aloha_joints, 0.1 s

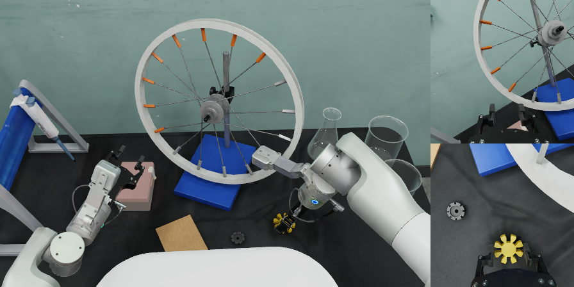R joints 58 26 -67 -65 21 60 44, 533 -106 33, 17 27 -95, 82 -57 -2, 49. L joints -11 36 25 -84 -19 -7 0, 605 251 162, 96 -29 -1, -27 -89 -37, 41. Camera -8 4 890, 67 6 -74, 5 -100 -3
[-0.190, 0.635, 0.429, -1.462, -0.329, -0.124, 0.006, 0.58, 1.009, 0.459, -1.167, -1.135, 0.367, 1.040, 0.771, 0.70]

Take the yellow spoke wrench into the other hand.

[-0.111, 0.648, 0.398, -1.541, -0.394, -0.145, 0.008, 0.34, 0.920, 0.511, -1.010, -1.303, 0.457, 1.176, 0.660, 0.50]
